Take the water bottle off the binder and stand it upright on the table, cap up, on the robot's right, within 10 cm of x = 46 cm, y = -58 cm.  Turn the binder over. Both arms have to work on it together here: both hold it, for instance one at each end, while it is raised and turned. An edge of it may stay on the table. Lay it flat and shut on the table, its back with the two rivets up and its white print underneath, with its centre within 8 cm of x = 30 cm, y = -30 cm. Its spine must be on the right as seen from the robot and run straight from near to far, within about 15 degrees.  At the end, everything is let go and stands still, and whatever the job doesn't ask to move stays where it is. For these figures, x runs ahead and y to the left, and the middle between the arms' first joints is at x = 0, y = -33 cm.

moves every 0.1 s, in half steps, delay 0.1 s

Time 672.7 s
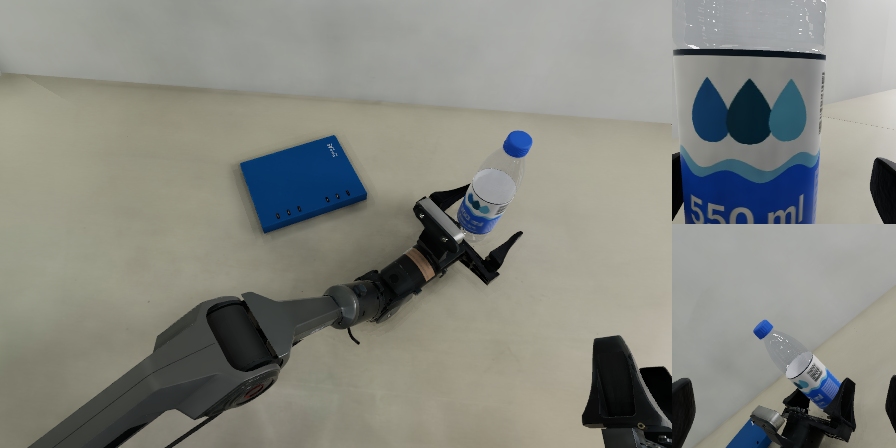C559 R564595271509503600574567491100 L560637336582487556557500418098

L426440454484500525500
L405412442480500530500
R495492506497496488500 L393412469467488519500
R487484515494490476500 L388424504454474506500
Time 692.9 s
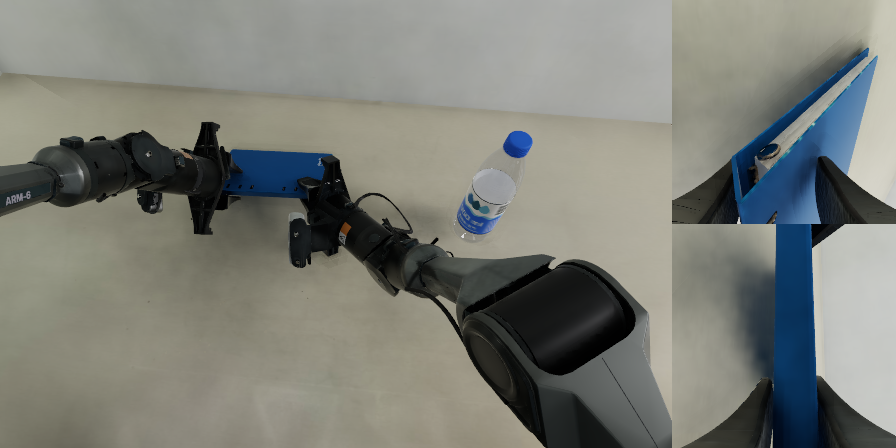C559 R483639349445536575501410543018 L456641351531583546507450586037

R470460476460514503490 L464452499508496525500
R455450466449518508490 L449438494507496532500
R440446451441524513490 L437428487501500534507
R429446442437526513490 L428424482497504536500
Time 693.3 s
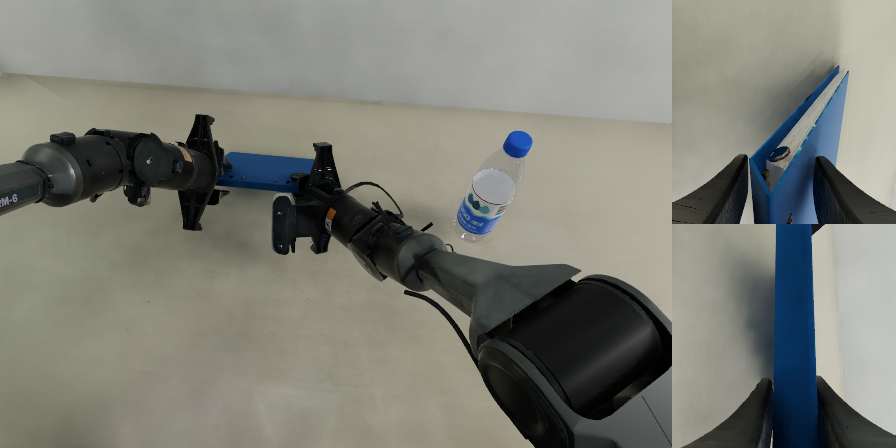C559 R480634346451550571507421561018 L451636350520585548513449585034

R420450433437528515490 L424426478493512535500
R413452425438528521490 L422428479491516535508
R413458421440532525490 L424432478489522533500
R413460417444534525490 L430436478489526533500
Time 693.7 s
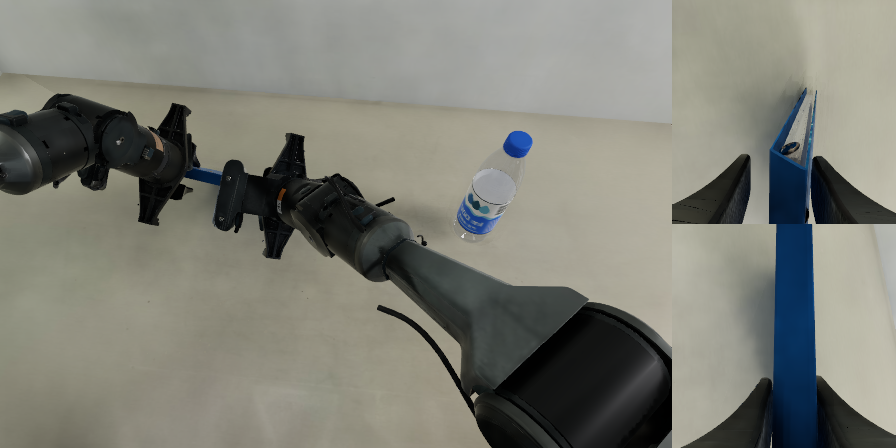C559 R469627337458570558523447581018 L440628345506591540527460588031

R419466417448540529490 L440440481491532531508
R423470420452542530490 L453444486493536531500
R436474429457544534490 L474448496497540530500
R447476438459546536490 L490450503499544530508
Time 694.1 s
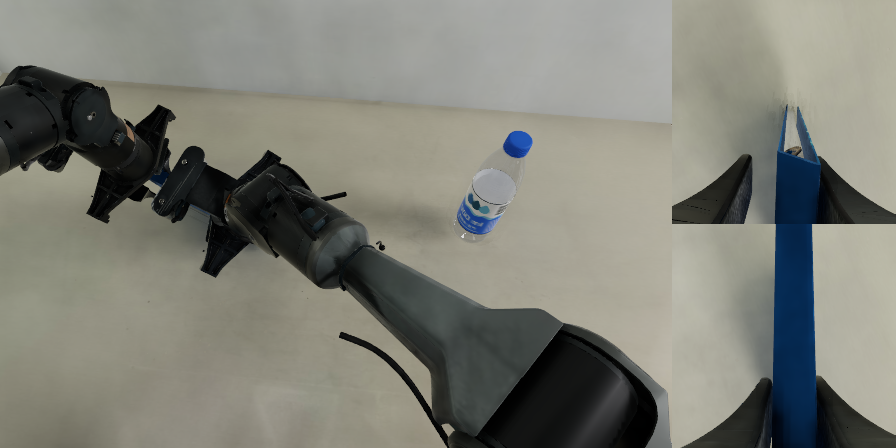C559 R459623324462581544547476585018 L431624339497596528547476585030

R464478449465550539490 L513456513503548530500
R476480454467552541490 L534462517502550528500
R493484460470554543490 L554472523504552528508
R501486468472556547490 L566480526504552526500
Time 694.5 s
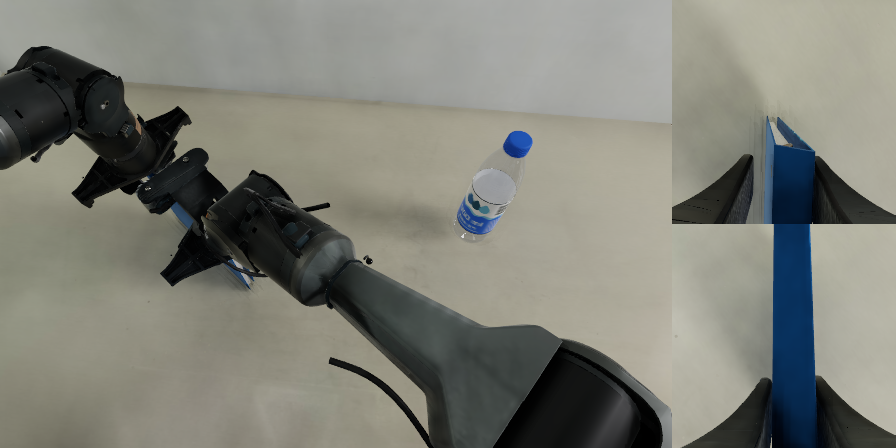C559 R457623316460584538571501571018 L434621339490596527570488570028

R510490477478556548490 L579484529506554526500
R515492483482556550490 L585488531506554526508
R521496490484554552490 L593492530508554525500
R528500496488554553490 L599496530508554525500
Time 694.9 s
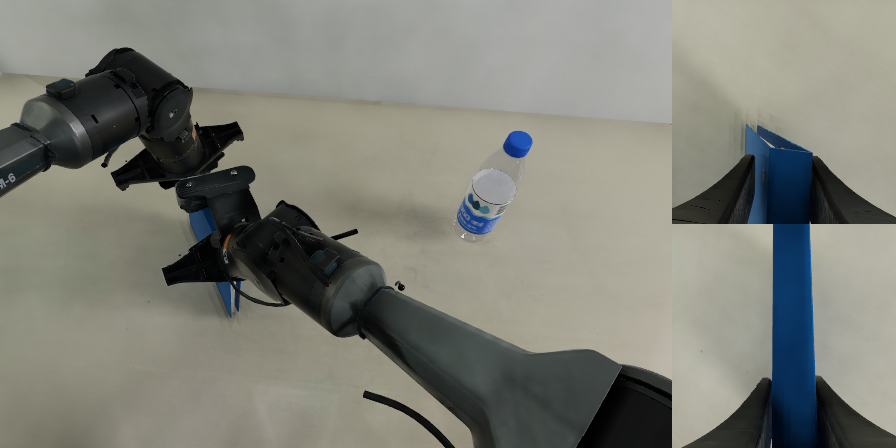C559 R461624310456581539586526544018 L447622341485595528589500546027

R534504497491554555490 L603502525508552527508
R536508497493556557490 L606508521510552527500
R541516490495554561490 L609516511512548527500
R545522486497552564490 L613524502514546525500
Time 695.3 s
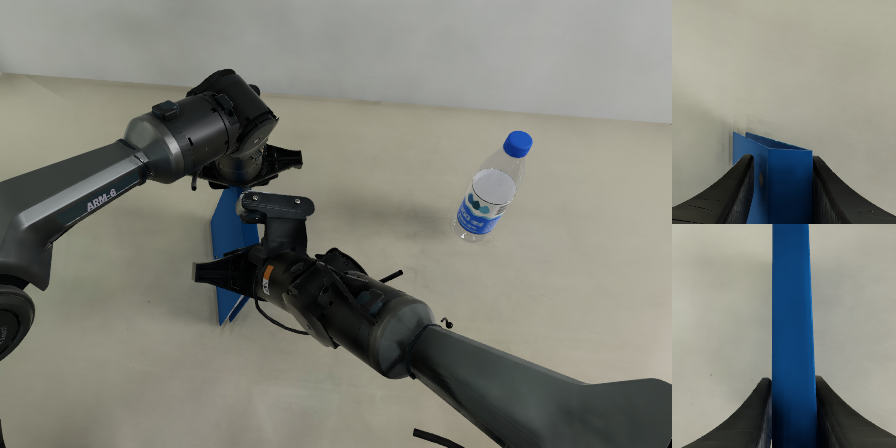C559 R468627308449572548586549517018 L463626341478592533597517516028

R548528476501546562490 L607530489518540521500
R547534466501540562490 L600538477520534518508
R541532464500526550490 L578536475517522511500
R535528465501516538490 L558532477514512503500
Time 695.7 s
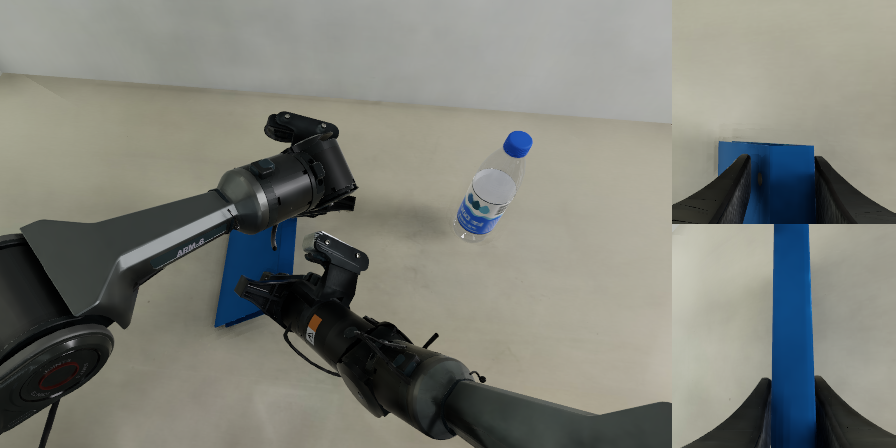C559 R476632303443555561569572498018 L480632336473585545594534493032

R520516478500508524490 L531518491512502495508
R509508487499506514490 L518510502507498491500
R504504496499504508490 L509506509505494490500
R502502496499502508490 L507504511503494490500
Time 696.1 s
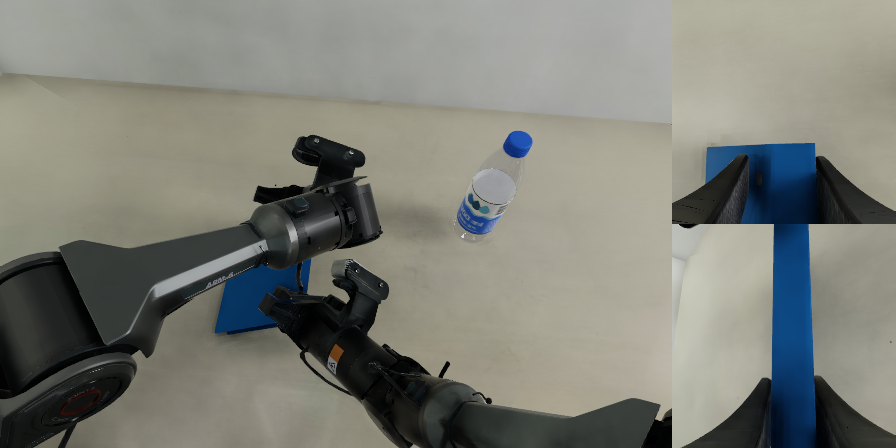C559 R479635300441549564561579496018 L485634333472582550592538489034

R502500496499502506490 L507504509503494490500
R502500496499502506490 L507504511503494490500
R502502498499502506490 L505504512503494490500
R502500498499502506490 L507504511503494490500
R502500496499502506490 L507504511503494490500
R502502498499502506490 L505504512503494490500
R502502498499502506490 L505504512503494490500
R502500498499502506490 L505504512503494490500
R502500496499502506490 L507504511503494490500
R502500496499502506490 L505504512503494490524
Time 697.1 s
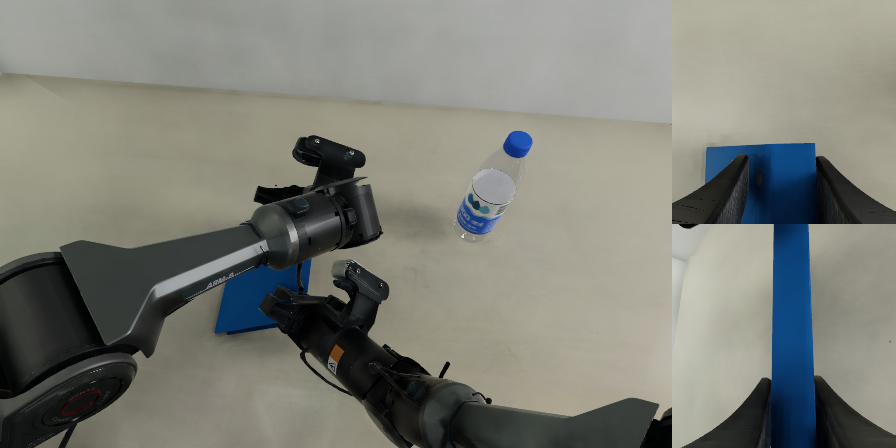C559 R479635300441549564561579496018 L485634333472582550592538489034

R502500496499502506490 L505502510503494490524
R498498498501502506490 L505498510503496492514
L511486509505500494500
L513482509505502494500
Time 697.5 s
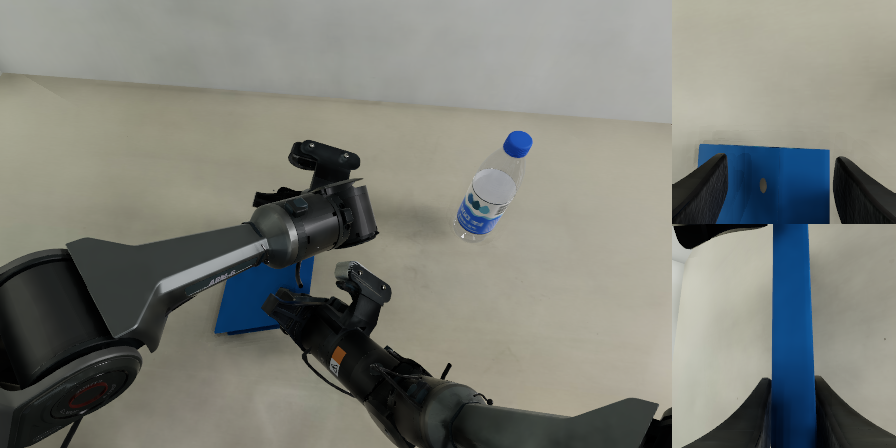C559 R480635300441549564560580494018 L484637333472583548593536492057

R496498500 L511482509506502496500
R496498498 L518462496507506491500
R496496500 L525440484509510489500
R507502489501500508490 L521408468511514483500
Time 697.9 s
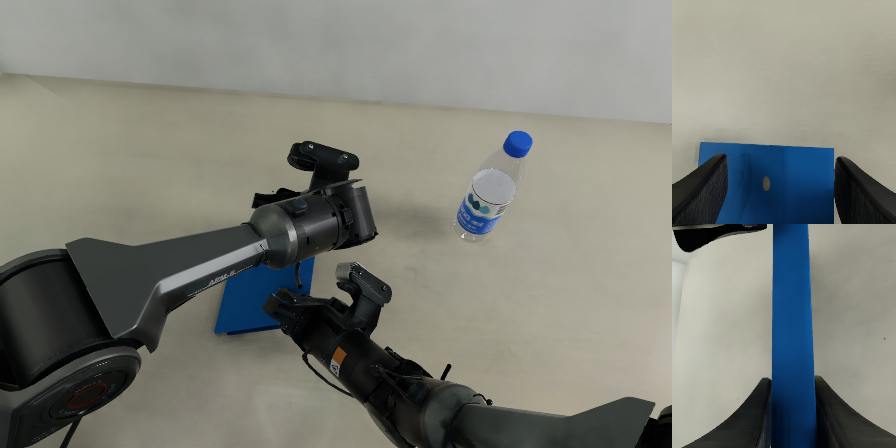C559 R480636300441549564559580494018 L483637332472583548593536492057

R516508481501502514490 L518382454512520477500
R531512467500504520490 L474406454494516474500
R543514462498504522490 L424436458476510478500
R541508464498504518490 L394472459462506477500
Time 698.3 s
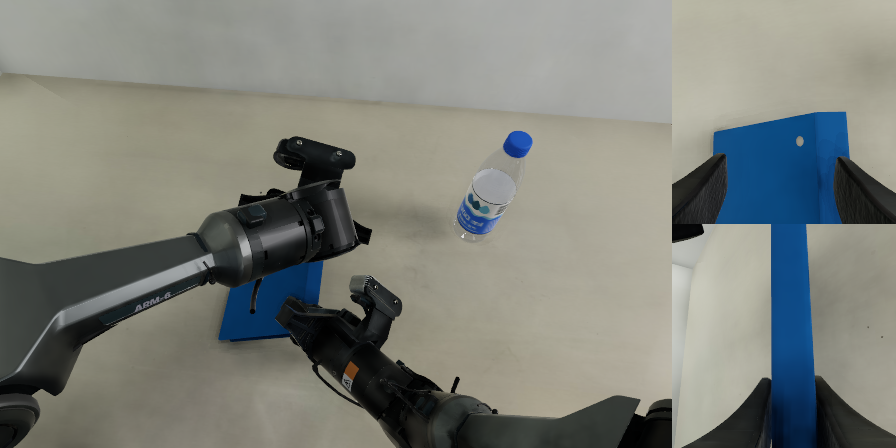C559 R484637297439545566554584493018 L482626324484587548596526485057

R534504471497502514490 L392496453455504472500
R511508483498500502517 L411518443453506464482
R493514493499498490517 L425532440452504458482
R484524497498496476532 L441546445458500449471
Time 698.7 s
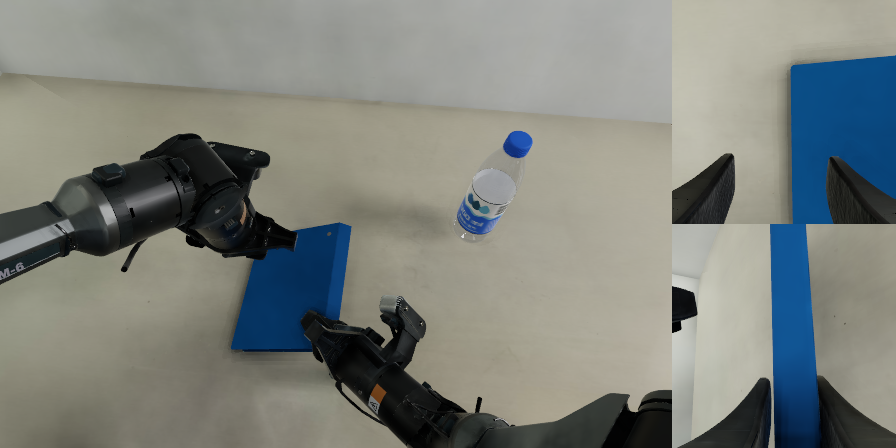C559 R490639293439544566550586488026 L462629315495598519598508482045

R476520502501496468520 L452552450463494445479
R476514506505494465518 L471538468478492450470
R483512508505494467509 L483524487488490457479
R499502508508494475500 L497502506502496474493
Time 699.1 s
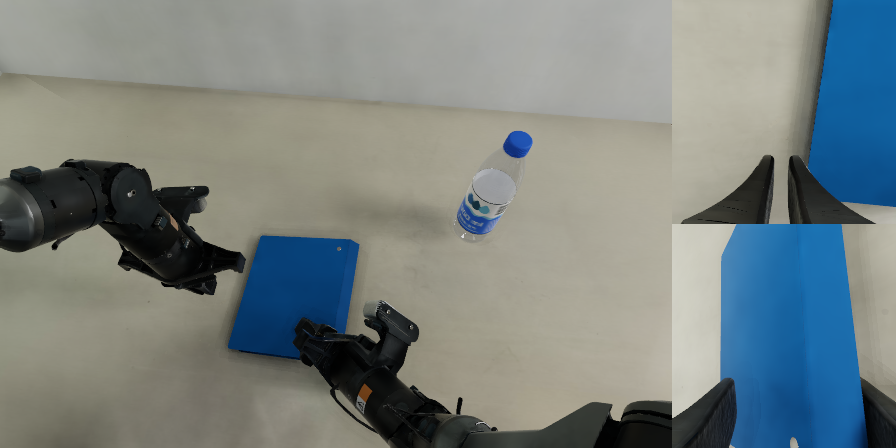C559 R490647291449559563566573485058 L452640304521598494597478491003

R511496507508496481500 L505492514507500485500
R528494504505496490500 L505490516510502495500
R540494501503496494500 L505490516510504497500
R546486498 L503490516508504499500
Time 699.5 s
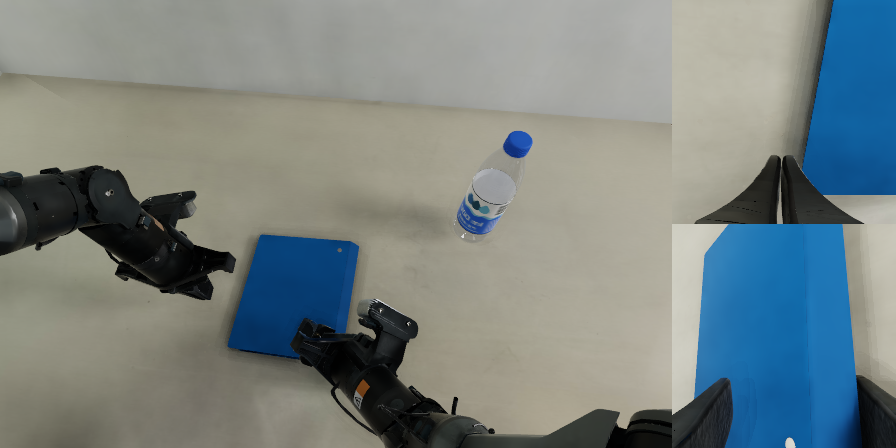C559 R493648292455562564573567487060 L452641303529595492595470494000

R542476496 L503488516508504499500
R522476498504496502500 L503488516508504499500
R502476500506496503500 L503488516508504497500
R488478503506494505500 L503488516508504497500
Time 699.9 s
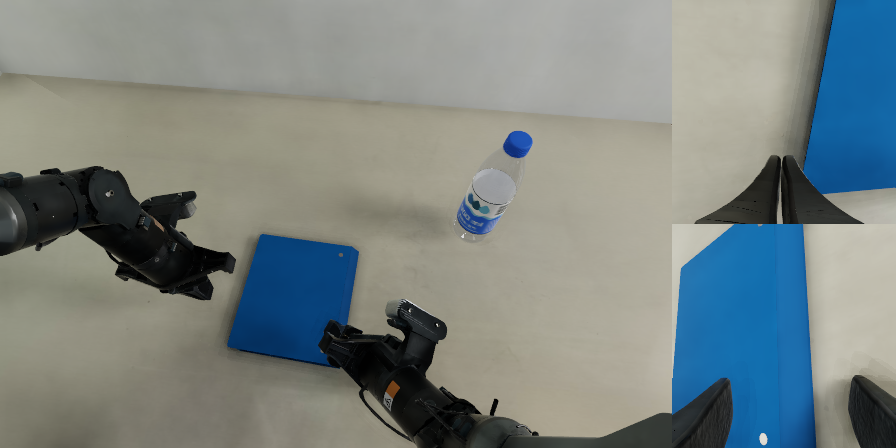C559 R501648291457565563575565485060 L452641303529595492595470494000

R486480503506494505500 L503488516508504499500
R486480503506494505500 L505488514508502499500
R486480505508496503500 L505488514508502499500
R486480505508496503500 L505488514508504499500
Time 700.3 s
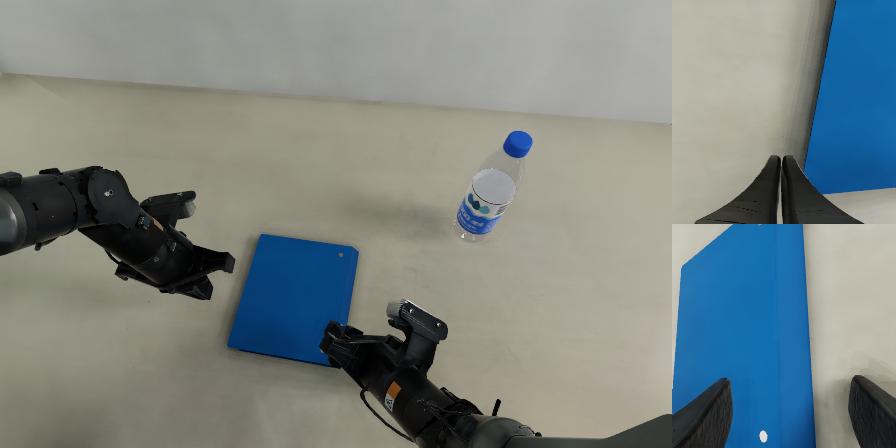C559 R501648291456565563575565485060 L452641303529595493595470494000

R486480505508496503500 L503488516508504499500
R486480505508494503500 L503488514508504499500
R486478505508494503500 L505488514508502499500
R486480505508494503500 L505488514508502499500
R486480505508494503500 L505488514508502499500
R486480505508496503500 L503488516508504499500
R497484510499494494482 L503488516508504499500
R507488515489494485482 L503488516508504499500
R516496525476490472471 L505488514508504499500
